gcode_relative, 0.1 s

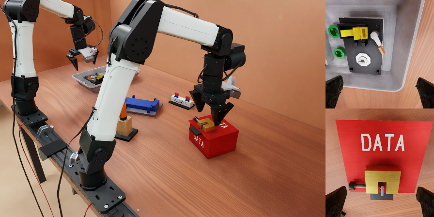R 376 -329 127, 1 -1 -100, -32 -95 0, 91. L 333 389 119, 10 5 -99, -100 0 -10, 90. Camera -183 -695 521, 60 62 -50, 72 -70 0

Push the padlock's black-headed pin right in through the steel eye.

T1 G91 G1 X-2.4 Y1.2 Z-3.2 A0.0 B0.2 C0.1 S91.0
T2 G91 G1 X0.0 Y0.0 Z0.0 A0.0 B0.0 C0.0 S90.8
